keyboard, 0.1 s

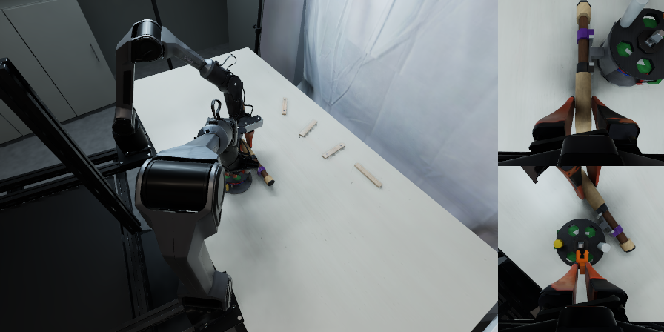R -45 591 431, 4 98 21, 98 0 -19, 7. L -9 653 589, 20 91 -36, -87 0 -49, 26. Camera 688, 1 79 61, 100 -1 0

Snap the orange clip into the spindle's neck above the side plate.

R> x7 L> x26
